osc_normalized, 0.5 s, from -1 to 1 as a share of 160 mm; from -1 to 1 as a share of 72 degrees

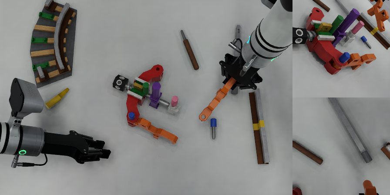R 397 -171 126, 4 8 -100, -63 -77 -9, 14. L 263 112 68, 3 -79 -61, -69 -46 56, 28. Camera 110 14 790, 35 0 -93, 0 -100 0

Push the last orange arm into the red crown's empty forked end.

[0.128, 0.033, 0.062, 0.043, 0.016, -0.271, 1.00, 0.000, 0.000, 0.000, 0.000, 0.000, 0.000, 0.09]
